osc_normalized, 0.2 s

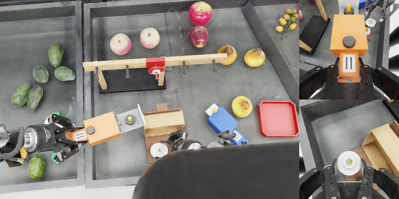R 251 6 94, 19 56 -81, 95 -33 -1, 51. L 281 253 202, 21 -60 -77, -95 -32 0, 39. Camera 101 48 1053, 33 0 -94, -1 -100 0

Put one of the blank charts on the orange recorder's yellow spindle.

[-0.034, -0.073, 0.126, 0.013, 0.006, 0.061, -0.03, 0.000, 0.000, 0.000, 0.000, 0.000, 0.000, 1.00]
